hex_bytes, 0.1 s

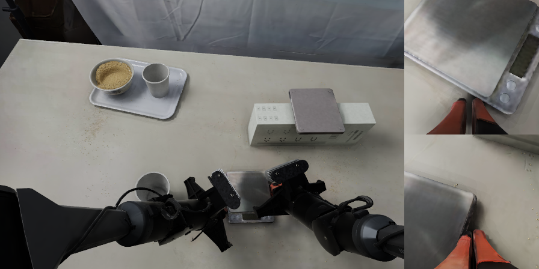R 174 626 214, -21 79 58, 93 -3 37, 2. L 44 629 164, 47 84 29, 49 3 -87, 2. Camera 642, 0 86 50, 100 0 0

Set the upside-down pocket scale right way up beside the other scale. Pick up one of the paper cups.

80883579E7E780B80EFB480B7F57D7800800800FB4
